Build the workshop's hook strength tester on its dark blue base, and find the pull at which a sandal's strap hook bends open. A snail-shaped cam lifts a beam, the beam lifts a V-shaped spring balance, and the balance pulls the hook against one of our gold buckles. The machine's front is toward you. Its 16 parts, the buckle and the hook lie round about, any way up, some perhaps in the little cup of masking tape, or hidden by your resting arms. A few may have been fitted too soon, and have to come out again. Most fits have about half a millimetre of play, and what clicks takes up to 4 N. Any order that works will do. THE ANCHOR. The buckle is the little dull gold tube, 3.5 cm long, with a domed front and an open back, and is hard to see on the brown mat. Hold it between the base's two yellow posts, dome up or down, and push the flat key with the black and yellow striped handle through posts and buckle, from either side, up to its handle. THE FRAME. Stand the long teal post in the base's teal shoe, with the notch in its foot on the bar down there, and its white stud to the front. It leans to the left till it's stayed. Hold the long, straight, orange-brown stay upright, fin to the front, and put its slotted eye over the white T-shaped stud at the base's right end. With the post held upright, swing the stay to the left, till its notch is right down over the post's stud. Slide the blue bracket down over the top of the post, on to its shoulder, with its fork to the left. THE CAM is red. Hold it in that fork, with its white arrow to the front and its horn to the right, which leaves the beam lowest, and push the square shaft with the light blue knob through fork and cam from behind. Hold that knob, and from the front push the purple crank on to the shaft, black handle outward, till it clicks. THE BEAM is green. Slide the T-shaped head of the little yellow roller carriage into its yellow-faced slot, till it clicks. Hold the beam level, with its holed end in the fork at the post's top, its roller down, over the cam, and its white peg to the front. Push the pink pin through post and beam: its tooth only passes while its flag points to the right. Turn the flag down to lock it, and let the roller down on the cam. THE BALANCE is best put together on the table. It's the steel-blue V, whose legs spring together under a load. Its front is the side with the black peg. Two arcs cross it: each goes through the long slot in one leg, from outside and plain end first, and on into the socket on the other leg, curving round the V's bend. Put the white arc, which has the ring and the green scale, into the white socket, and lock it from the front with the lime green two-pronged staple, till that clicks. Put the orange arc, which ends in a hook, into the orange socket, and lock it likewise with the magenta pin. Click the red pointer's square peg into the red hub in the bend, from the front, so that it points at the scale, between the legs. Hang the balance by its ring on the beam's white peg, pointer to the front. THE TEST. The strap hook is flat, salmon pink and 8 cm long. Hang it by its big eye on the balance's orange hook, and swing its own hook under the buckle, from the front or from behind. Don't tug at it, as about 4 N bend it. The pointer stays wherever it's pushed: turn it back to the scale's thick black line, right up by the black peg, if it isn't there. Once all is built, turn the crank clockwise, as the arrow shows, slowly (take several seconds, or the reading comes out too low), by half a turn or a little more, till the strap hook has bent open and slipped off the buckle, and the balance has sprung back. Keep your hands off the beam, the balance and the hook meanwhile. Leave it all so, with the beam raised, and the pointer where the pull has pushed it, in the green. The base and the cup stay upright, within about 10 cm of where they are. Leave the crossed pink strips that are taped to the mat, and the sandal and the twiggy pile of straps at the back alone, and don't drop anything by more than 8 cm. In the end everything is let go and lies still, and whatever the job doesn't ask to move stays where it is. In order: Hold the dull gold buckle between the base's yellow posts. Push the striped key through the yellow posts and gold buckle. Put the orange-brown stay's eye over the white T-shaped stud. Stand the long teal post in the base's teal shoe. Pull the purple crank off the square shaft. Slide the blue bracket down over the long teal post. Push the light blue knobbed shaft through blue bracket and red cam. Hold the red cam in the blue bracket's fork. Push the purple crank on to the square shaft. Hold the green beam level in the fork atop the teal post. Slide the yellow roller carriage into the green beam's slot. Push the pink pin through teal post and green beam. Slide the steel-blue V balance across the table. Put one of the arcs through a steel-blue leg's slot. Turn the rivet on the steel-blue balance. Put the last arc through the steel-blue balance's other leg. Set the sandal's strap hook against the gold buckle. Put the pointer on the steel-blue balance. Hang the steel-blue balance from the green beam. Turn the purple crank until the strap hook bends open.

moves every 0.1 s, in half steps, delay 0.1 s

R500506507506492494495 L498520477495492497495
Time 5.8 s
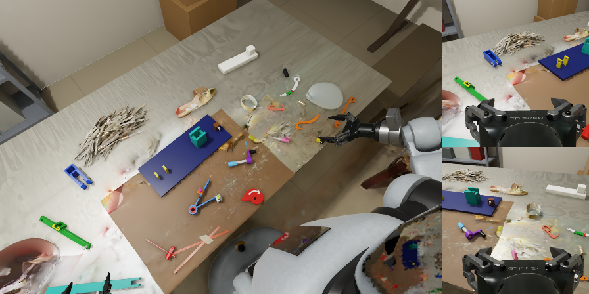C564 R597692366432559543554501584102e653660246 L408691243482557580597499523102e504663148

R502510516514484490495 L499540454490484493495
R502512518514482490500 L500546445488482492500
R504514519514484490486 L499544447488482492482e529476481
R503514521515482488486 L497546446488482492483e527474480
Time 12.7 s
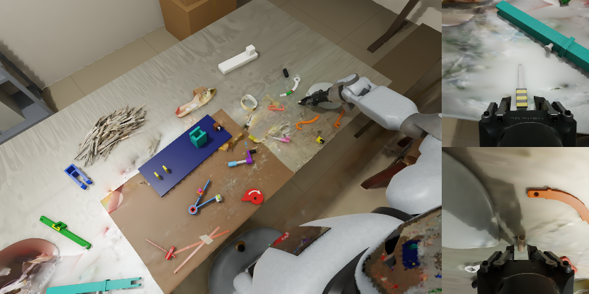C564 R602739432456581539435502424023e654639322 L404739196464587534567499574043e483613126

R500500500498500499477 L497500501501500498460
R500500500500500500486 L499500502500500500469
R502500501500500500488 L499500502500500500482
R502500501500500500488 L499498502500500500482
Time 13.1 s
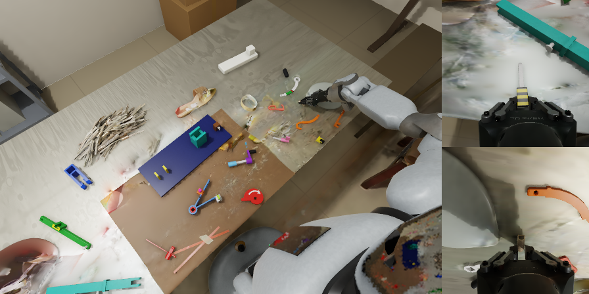C564 R601739432457581539436502424013e654639323 L403740196465587534567498574020e483613126

R501502498500500500488 L502500501500500500482
R498482499 L502482501
R500464500 L500464500
R501452503 L499456502
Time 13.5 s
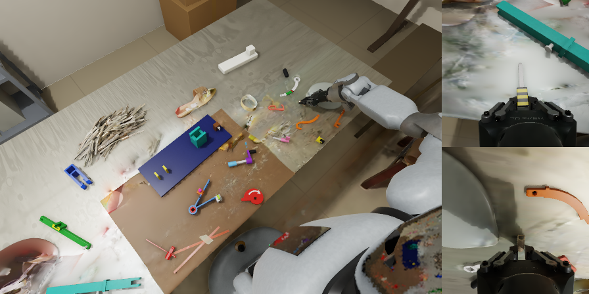C564 R601738431456581539436502424013e654639322 L403738196465587533567499574020e483612126

R499454502 L501456503
R498474499 L503474502
R500490500 L502490501
hold
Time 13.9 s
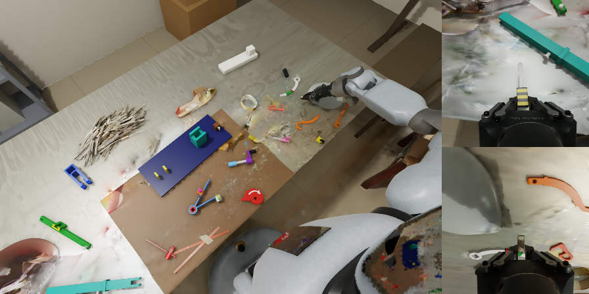C564 R602731432457581539436502424013e657634322 L403731196464587534567499574020e486608125

hold
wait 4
R474490485500490500490 L502494518500510500490
R449482472500480500490 L504486534500520500490
R434478462500476500490 L503482543502526501490
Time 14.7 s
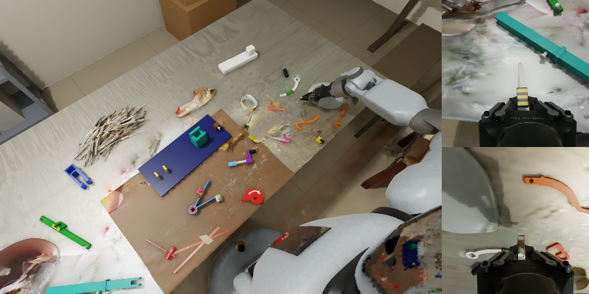C564 R599730430455581537439502421013e657634322 L404730198467587535570498571020e484607125

R456482476502484501490 L502488527502518501490
R454484475502484501490 L502490527500516500490
R447484468500480500490 L501488536500520500490e482504505
R432480461500476500490 L500484545499524502490e480508506
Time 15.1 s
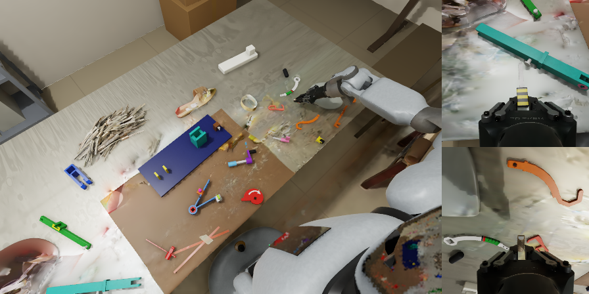C564 R589727424451581531449502414013e658632322 L405727205472587540580498560020e480605126

R456484476500484500490 L499490531501516503490
R454486475499486502490 L501490539502516501490
R447488468500486500490 L505492548500520500490
R432486461502482501490 L504490560500524500490
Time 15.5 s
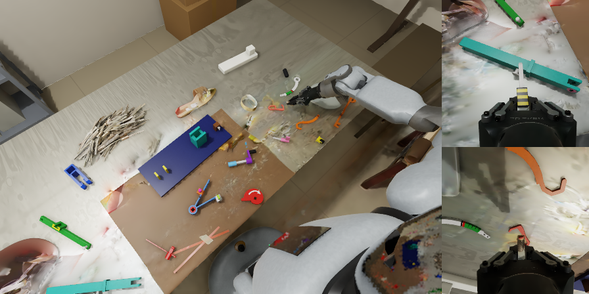C564 R579724418447581525460502408013e657632323 L406725213477587544587498549020e475606128

R451492473500488500490 L504494538500516500490
R452494474499490502490 L503496543500516500490e476514511
R442494468500488500490 L505498558500520500490e463516517
R430494457500486500490 L503494576502524501490
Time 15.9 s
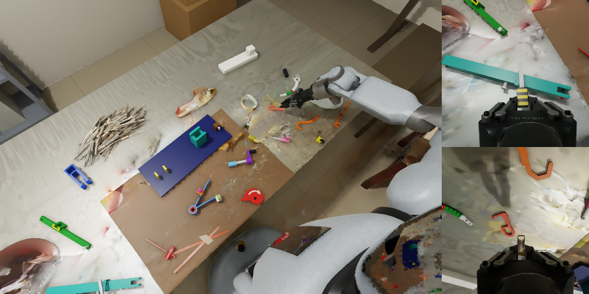C564 R569722412445581521468503405013e656633324 L407724222484587546593498537020e468606130

R450494470501490503490 L501496546502516501490
R452494474501490503490 L502498544500514500490
R446494470500488500490 L504500557499518502490
R429492459500486500490 L503494576501524503490
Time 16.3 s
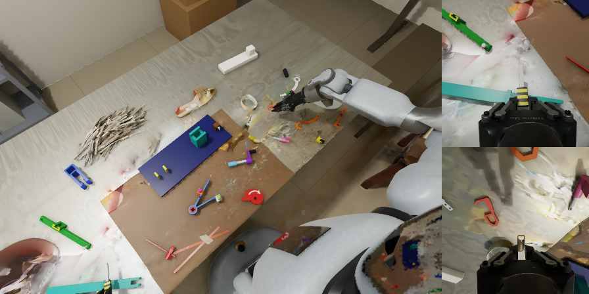C564 R559722406443581517475503403013e655635325 L408723234490587549597498524020e460607135

R451494473500490500490 L503498547500516500490
R452494471499490502490 L501500546500516500490
R447494468500488500490 L504500557500520500490
R431492460499486502490e478504519 L503496573502524501490
